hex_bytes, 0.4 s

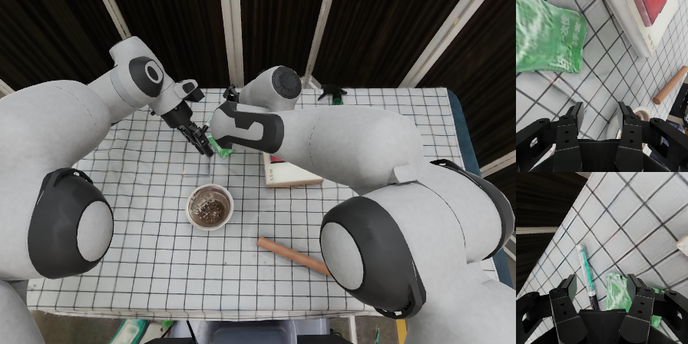R -62 752 504, -38 85 35, 62 52 -59, 58. L -146 755 376, 48 76 -44, 55 -65 -52, 40. Camera 838, 1 93 38, 100 -1 0

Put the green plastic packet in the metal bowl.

80480180380980280050780080080080080080088D
